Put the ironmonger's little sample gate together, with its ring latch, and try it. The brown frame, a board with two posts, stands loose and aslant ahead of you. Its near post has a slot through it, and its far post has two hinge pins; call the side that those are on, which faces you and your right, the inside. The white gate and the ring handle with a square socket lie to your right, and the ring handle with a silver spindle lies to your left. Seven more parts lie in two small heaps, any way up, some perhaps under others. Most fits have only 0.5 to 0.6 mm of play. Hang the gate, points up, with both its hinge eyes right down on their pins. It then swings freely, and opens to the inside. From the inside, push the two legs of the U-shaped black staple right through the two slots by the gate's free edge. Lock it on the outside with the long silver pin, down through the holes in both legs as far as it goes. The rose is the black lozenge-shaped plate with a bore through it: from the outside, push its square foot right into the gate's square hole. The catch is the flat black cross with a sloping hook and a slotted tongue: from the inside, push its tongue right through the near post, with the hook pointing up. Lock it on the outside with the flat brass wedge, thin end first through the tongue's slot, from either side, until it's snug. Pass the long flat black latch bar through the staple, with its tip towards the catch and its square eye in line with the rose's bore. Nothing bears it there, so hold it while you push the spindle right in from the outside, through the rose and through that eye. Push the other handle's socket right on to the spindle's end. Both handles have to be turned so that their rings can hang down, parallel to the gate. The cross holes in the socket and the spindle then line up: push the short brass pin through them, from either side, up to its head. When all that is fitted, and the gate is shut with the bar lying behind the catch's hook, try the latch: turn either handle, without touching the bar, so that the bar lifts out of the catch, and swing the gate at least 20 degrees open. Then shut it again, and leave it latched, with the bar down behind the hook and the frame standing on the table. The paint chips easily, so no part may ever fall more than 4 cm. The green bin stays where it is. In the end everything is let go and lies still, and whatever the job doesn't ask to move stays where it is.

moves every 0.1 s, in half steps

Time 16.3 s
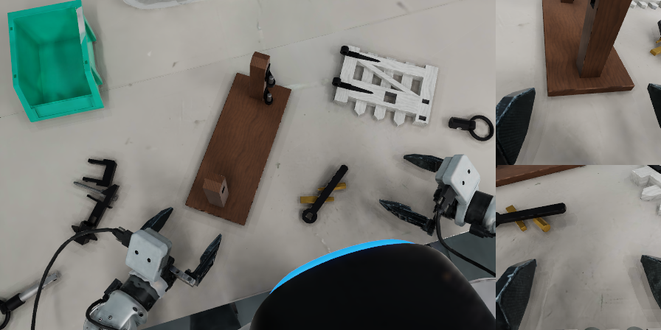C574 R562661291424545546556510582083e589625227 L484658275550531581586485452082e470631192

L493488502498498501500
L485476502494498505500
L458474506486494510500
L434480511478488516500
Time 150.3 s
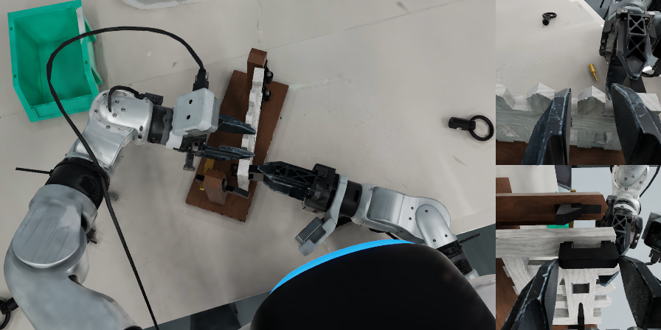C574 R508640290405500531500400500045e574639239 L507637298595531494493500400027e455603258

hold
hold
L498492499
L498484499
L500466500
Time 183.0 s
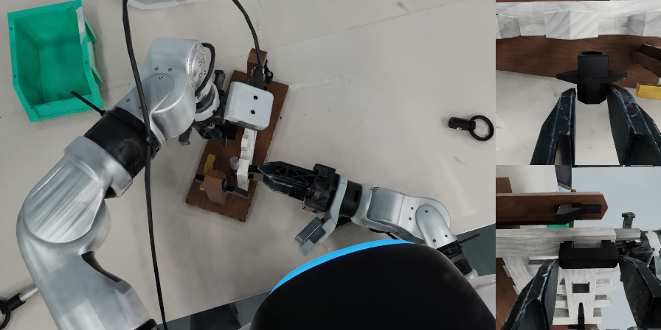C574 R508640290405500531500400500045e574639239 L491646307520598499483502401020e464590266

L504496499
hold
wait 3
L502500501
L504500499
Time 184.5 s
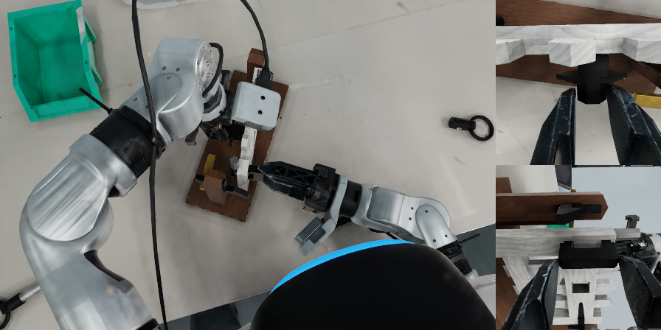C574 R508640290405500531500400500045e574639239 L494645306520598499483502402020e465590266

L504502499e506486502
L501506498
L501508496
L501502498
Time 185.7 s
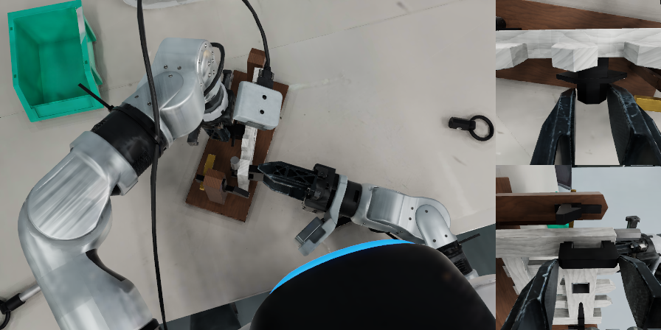C574 R508640290405500531500400500045e574639239 L494645306521598498483502401020e465588266

L506500500
L507500498502502501490
L507500498
L506500500
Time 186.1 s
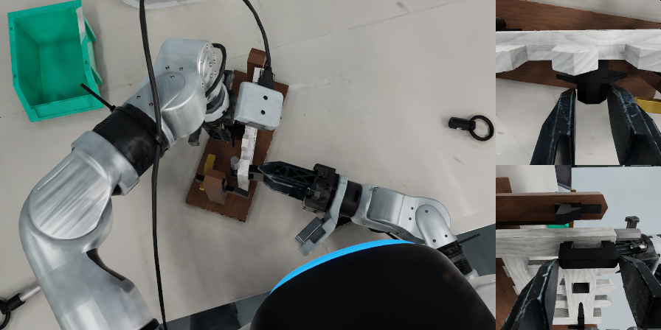C574 R508640290405500531500400500045e574639239 L494645306520598499484502401020e466588266

L504498499
L504498501
hold
hold
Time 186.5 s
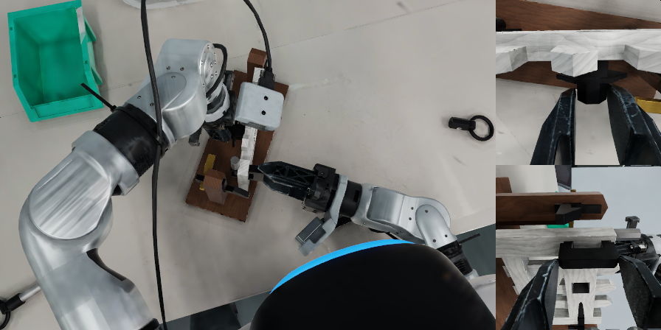C574 R508640290405500531500400500045e574639239 L494645306520598499483502401020e466588266

L504498499
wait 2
L498500499
L494500500499500502490
L492498500
L492500500
L492500500
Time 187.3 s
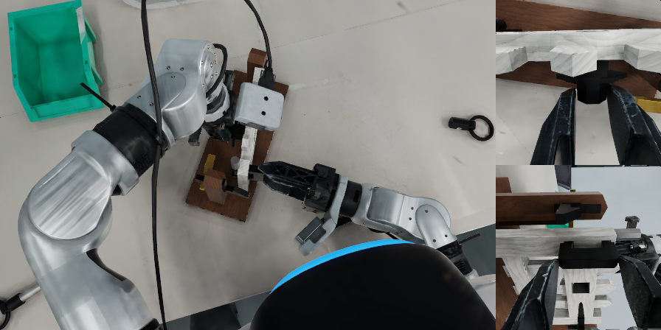C574 R508640290405499531501400500045e574639239 L494645306520598499482503402020e466588266

L492500500
L494500498
L496500499
hold
L498500499
L498498499
L498498499
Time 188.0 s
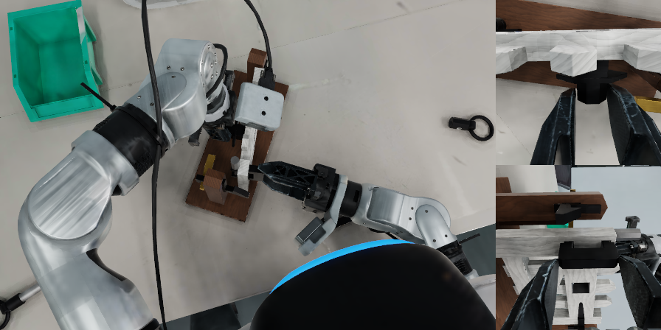C574 R508640290405499531501400500045e574639239 L494645306520598499483503402020e466588266

L499498498
L499500496
L501502498
L501504498499500498490
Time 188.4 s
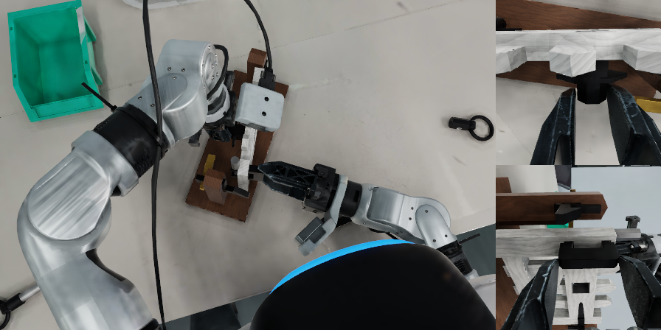C574 R508640290405499531501400500045e574639239 L494645306519598500483503401020e466588266

L501502502
L503502503498504499490e508494502
L504500501e510490503
L502496499499502502490
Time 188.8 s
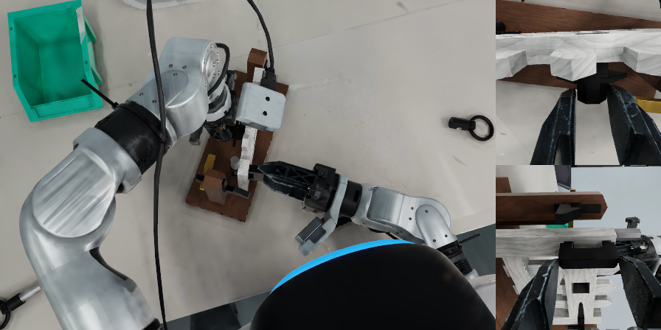C574 R508640290405499531501400500045e574639239 L495645306519598498481502402020e466587267

L503498497
L499498496499496502490
L501500496
L501502498
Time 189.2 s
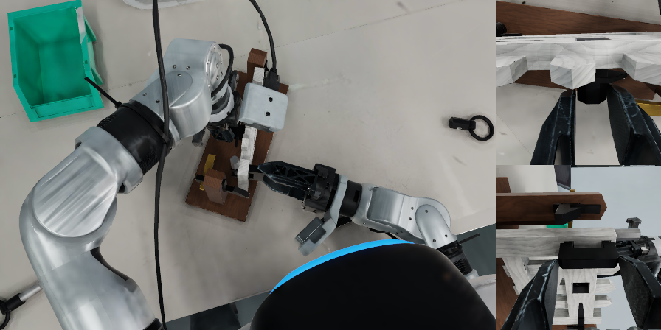C574 R508640290405499531501400500045e574639239 L496645306519598499482503402020e467586267

hold
hold
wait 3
L502500499
L509500498
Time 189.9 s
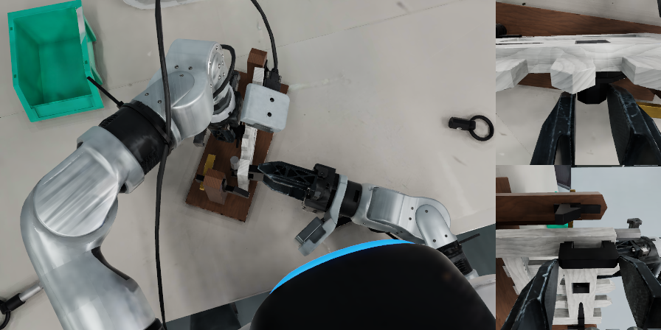C574 R508640290405499531501400500045e574639239 L496645306519598499482502402020e467586267

L515500498
L515498498
L513498498
L509498498
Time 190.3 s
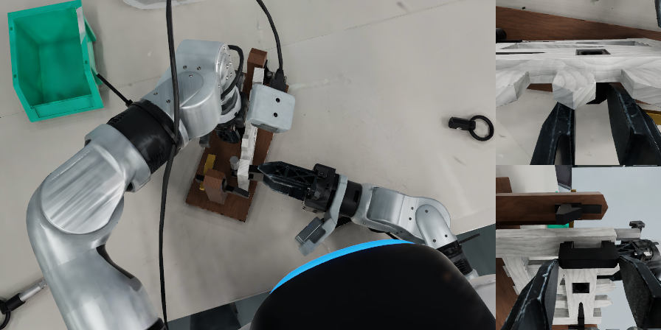C574 R508640290405500531500400500045e574639239 L497645306518598499483502401020e468586267

L508498500
L508498502
L508498502
L504498501
L502498501
hold
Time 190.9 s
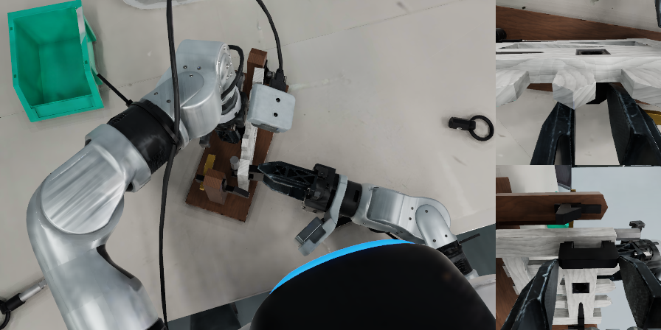C574 R508640290405499531500400500045e574639239 L497645306518598499483502401020e468586267

hold
hold
hold
R500500500500500500515
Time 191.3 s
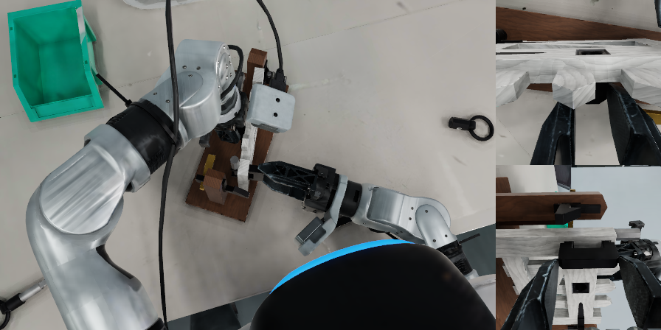C574 R508640290405499531501400500046e574639239 L497645306518598499483502402020e468586267

R500500500500500500515
R500500500500500500513
hold
R507500498
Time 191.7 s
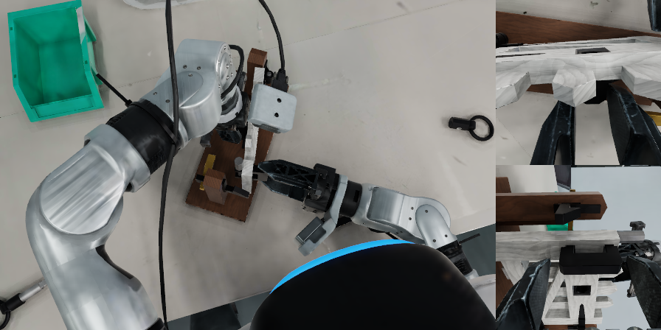C574 R508640290405499531501400500059e574638239 L498645306519598499482502402020e468586267

R514500496
R532500491
R544496486502500501500
R549486483514486490500
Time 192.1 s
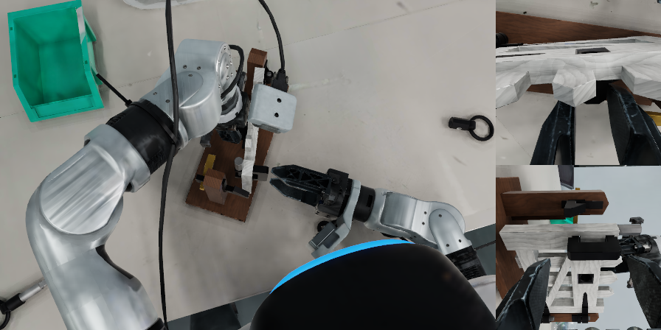C574 R514641288405502530498400500059e578636239 L498645306519598499482502402020e468586267

R545474482523470480500
R539464482533456468500
R534460483536452465500
R531462482539448462492
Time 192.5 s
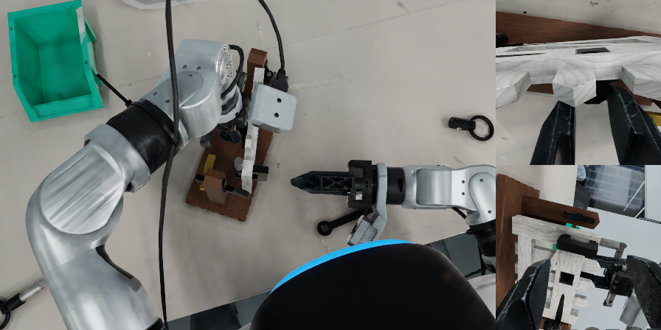C574 R520635285402518504481405476058e588628250 L498645306519598499482502402020e468586267

R530464484537448461492
R529470486537448461492
R531476486535450460495
R531486486536450459493e503416566
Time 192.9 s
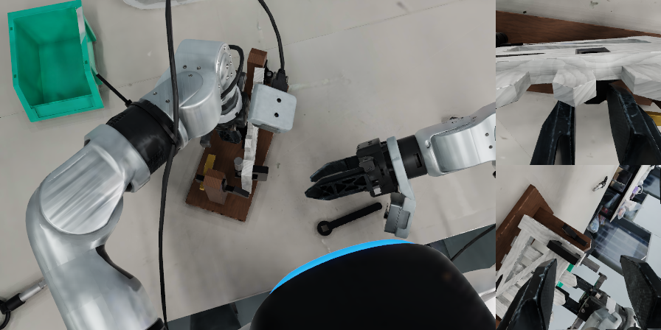C574 R524629282413544480473421445048e591615265 L498645306519598499482502402020e468586267

R533492487536450459495e495418559
R534508491539452455494
R534516491539450455495
R537526495539452453493
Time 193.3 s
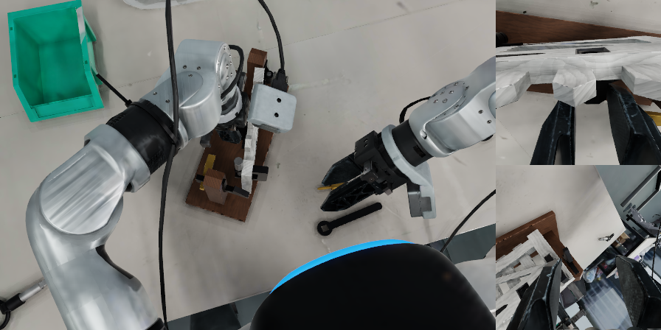C574 R528628279437570467480444419040e588603276 L498645306519598499482502402020e468586267

R539534497539454453495
R536544498539454455494
R535548500541452456495
R535554502542452456493
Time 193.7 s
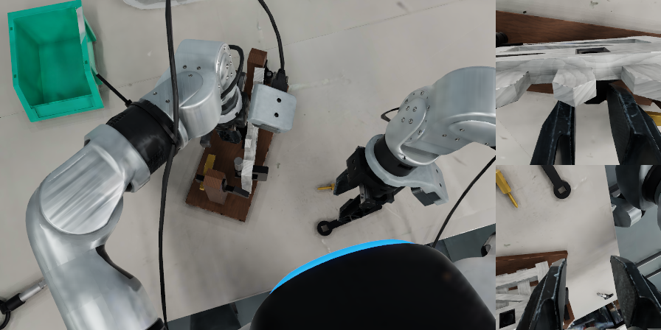C574 R533635276469591472498470405032e582594282 L498645306519598499482502402020e468586267

R531556501542452456495
R530560503540452458500
R531560495536452457500
R528554498534460462500
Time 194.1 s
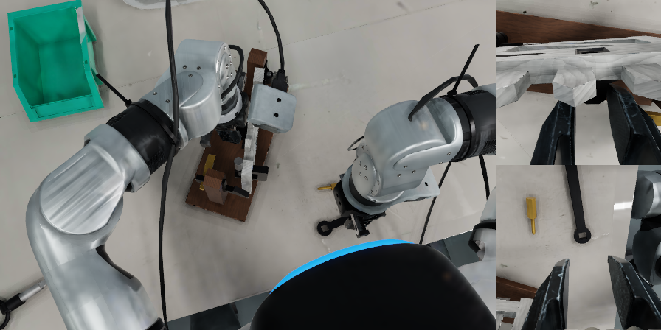C574 R537645275499600492526492404029e571590289 L498645306519598499482502402020e468586267

R526548497529468467500
R522542503522480477500
R515538505517486484500e452492508
R507532511512494493500e472494504
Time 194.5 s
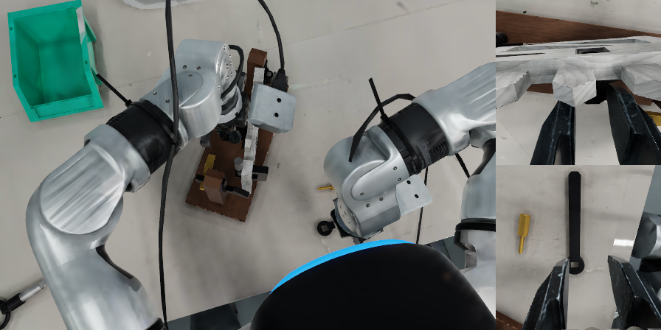C574 R541653273515599503540497409029e561589292 L498645306519598499482502402020e468586267

R502530513509498498500
R495520515506502502500
R492508514505502504500
R489502515505502504500
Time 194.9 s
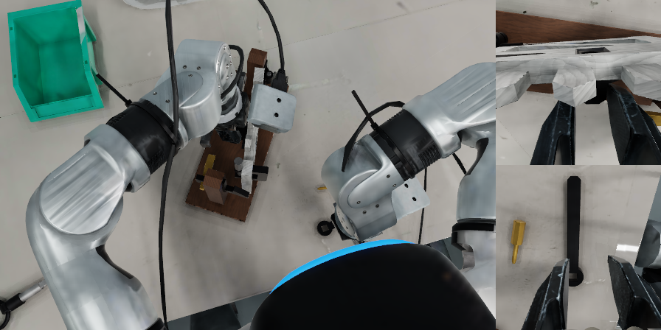C574 R542656273516599505541498409029e559590292 L498645306519598499482502402020e468586267

R490500514505502504500
R490500514505502504500
R490498512505502504500
R492498512
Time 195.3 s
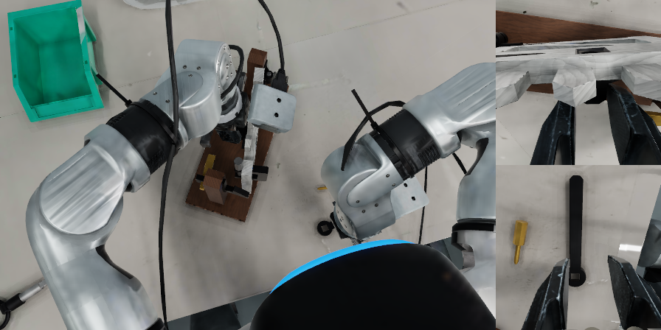C574 R542656273515599505540498409029e559590292 L498645306519598499482502402020e468586267

R493498508
R496498505
hold
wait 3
R501516504500504500500
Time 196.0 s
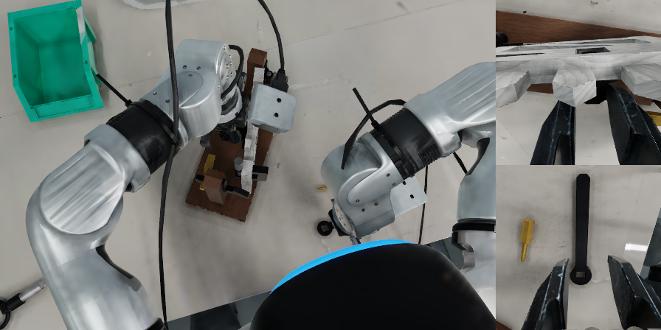C574 R541656274514599506540500408029e559590292 L498645306519598499482502402020e468586267

R500534508498506499500
R501540511
R502536509
R502526507e491504502
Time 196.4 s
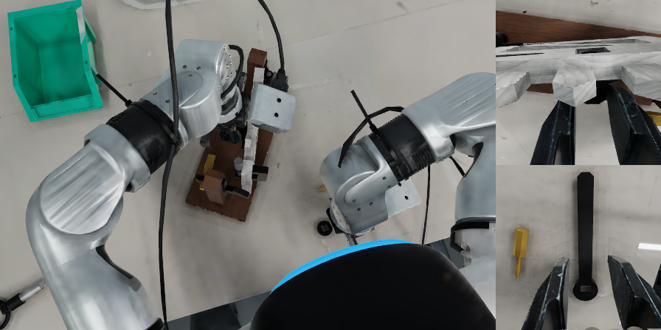C574 R541662276515599505537500407029e560595292 L498645306519598499482502402020e468586267

R503522503e489496501
R502516501
R503512497
R502508499
